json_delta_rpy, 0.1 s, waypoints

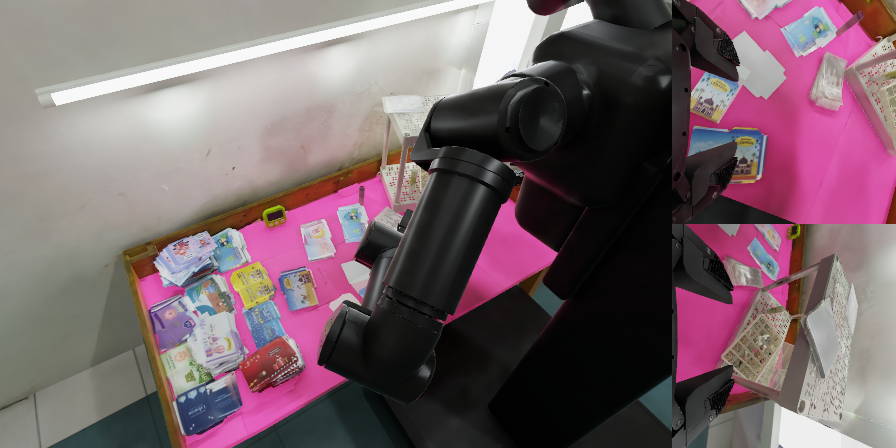R 263 -217 206, 80 14 -58, 16 -99 -2, 82. L 192 148 63, 29 -39 -87, -86 -51 -6, 82. Camera -261 588 919, 59 -34 -73, -50 -86 0

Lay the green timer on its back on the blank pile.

{"left": {"position": {"x": 38.2, "y": 20.4, "z": 0.5}, "rotation": {"roll": -1.8, "pitch": -2.0, "yaw": 5.8}}}
